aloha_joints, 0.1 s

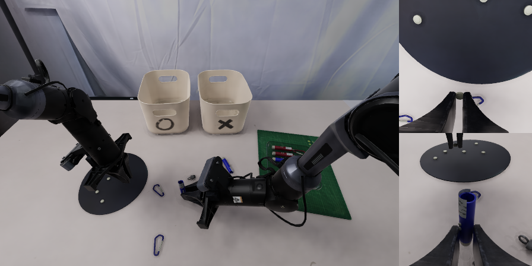R joints 37 119 -34 -42 -56 10, 250 29 48, 26 85 -46, 95 -31 -3, 12. L joints -9 104 -56 -21 54 -73, 285 193 70, -6 -27 -96, 98 -22 0, 7. Camera -9 1 493, 74 -1 -68, -1 -100 0
[-0.154, 1.807, -0.986, -0.364, 0.937, -1.281, 0.07, 0.637, 2.084, -0.595, -0.728, -0.973, 0.174, 0.12]

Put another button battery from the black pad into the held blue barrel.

[-0.248, 1.776, -1.040, -0.344, 1.003, -1.409, 0.00, 0.598, 2.162, -0.659, -0.824, -1.103, 0.156, 0.00]
